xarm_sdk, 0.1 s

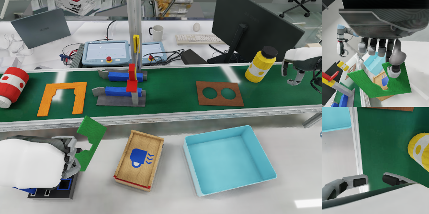R 657 -521 319, 0 0 -100, 100 3 0, 22, tips -26 100 206, -24 140 209, -33 93 138, -54 91 136, -77 93 132. L 374 246 282, 49 -19 -85, -38 -92 -2, 3, tips 4 119 189, 7 138 191, 21 107 130, 41 110 127, 63 116 119. Camera 182 11 825, 56 -6 -83, -4 -100 5
right.set_servo_cartesian([657.3, -520.8, 318.6, 179.9, 0.0, 91.7])
right.set_gripper_position(179)
right.move_thumb(-26.2, 100.0, 205.5)
right.move_index(-24.1, 140.3, 209.1)
right.move_middle(-33.3, 93.0, 137.8)
right.move_ring(-54.1, 90.8, 136.1)
right.move_little(-76.9, 93.2, 131.8)
left.set_servo_cartesian([374.3, 246.5, 281.8, -178.8, -31.7, -23.0])
left.set_gripper_position(20)
left.move_thumb(3.8, 118.7, 189.1)
left.move_index(7.2, 137.5, 191.5)
left.move_middle(20.7, 106.6, 130.4)
left.move_ring(41.3, 109.5, 126.6)
left.move_little(62.7, 115.6, 119.0)

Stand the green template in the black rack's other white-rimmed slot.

right.set_servo_cartesian([657.4, -520.7, 318.5, 179.9, 0.0, 91.7])
right.set_gripper_position(224)
right.move_thumb(-26.1, 100.6, 205.1)
right.move_index(-24.1, 139.9, 208.9)
right.move_middle(-33.3, 93.0, 137.9)
right.move_ring(-54.1, 90.8, 136.3)
left.set_servo_cartesian([367.2, 356.2, 220.2, -176.9, -18.8, -5.9])
left.set_gripper_position(0)
left.move_thumb(3.8, 118.6, 189.1)
left.move_middle(20.7, 106.6, 130.2)
left.move_little(62.6, 115.6, 118.9)
